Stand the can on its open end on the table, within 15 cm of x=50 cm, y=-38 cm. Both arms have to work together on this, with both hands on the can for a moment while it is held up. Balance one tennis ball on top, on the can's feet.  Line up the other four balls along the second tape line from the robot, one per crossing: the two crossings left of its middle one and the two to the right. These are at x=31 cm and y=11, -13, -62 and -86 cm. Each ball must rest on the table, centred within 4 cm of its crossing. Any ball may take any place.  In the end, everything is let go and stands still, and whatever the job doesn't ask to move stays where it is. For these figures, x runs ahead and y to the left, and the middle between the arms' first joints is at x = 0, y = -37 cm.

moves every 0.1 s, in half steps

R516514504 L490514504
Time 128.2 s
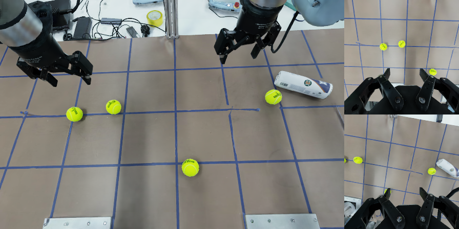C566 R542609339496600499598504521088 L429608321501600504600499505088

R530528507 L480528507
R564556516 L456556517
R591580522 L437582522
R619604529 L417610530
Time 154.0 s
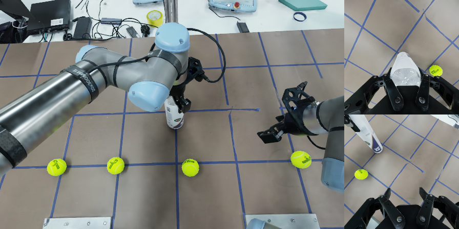C566 R574653305482595524580500560087 L497657330500600500561500420073

R512498500
R506498500
hold
hold
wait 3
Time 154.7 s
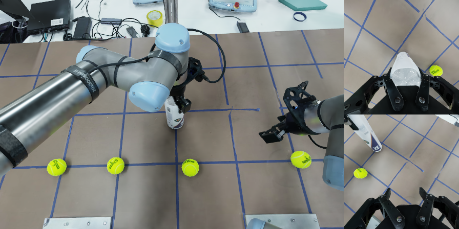C566 R576653304483596522580500560087 L497657330500600500560500420073

R522500501 L502498498500500500515
R542504501498500498500 L500498500500500500515
R588508498 L500498500500500500515
R624512497496500498500 L500496500500500500515
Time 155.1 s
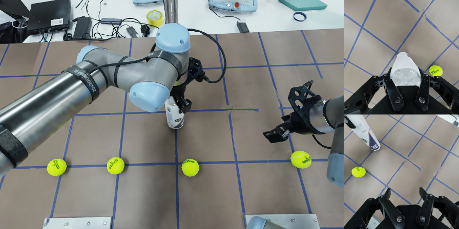C566 R581654305484596522580500560087 L497657329500600500560500420080

R664516496494500496500 L500484500500500500515
R690520495492500496500 L500470500
R706522493492500494500 L500442500
R716522492490500494500 L500414502
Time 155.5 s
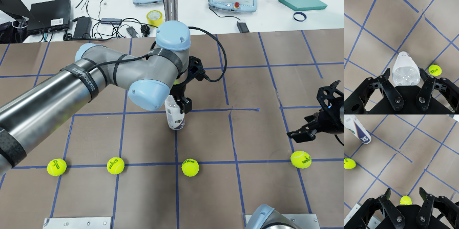C566 R602656304486597519580500560087 L497654329499600499560500420088

R720522490490500494500 L502386494
R722522490490500494500 L504364488
R724524490488500492500 L515398450
R724524490488500492500 L524436415
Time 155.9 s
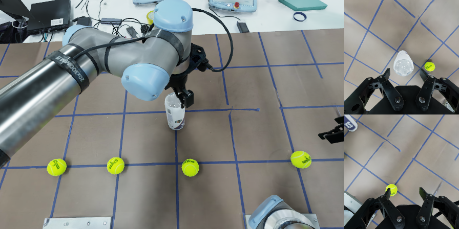C566 R629658304489598515580500560087 L498641327500600499560500420088

R724524490488500492500 L533488385
R724524490488500492500 L537530367
R724524490488500492500 L540558361
R726524492488500492500 L540576359
